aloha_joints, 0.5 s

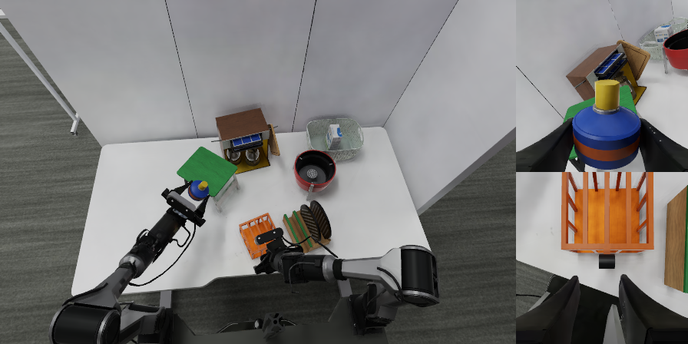R joints 74 89 -47 -31 41 74, 152 -35 109, 39 18 -90, 37 -93 -3, 36. L joints -7 73 -23 35 -35 3, 328 175 218, 83 -49 -26, -55 -71 -43, 58. Camera -97 25 1035, 51 -4 -86, -6 -100 0
[-0.119, 1.271, -0.394, 0.612, -0.617, 0.046, 0.58, 1.300, 1.551, -0.814, -0.546, 0.713, 1.298, 0.36]

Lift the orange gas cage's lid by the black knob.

[-0.119, 1.271, -0.394, 0.612, -0.617, 0.046, 0.17, 1.297, 1.552, -0.826, -0.571, 0.745, 1.317, 0.37]
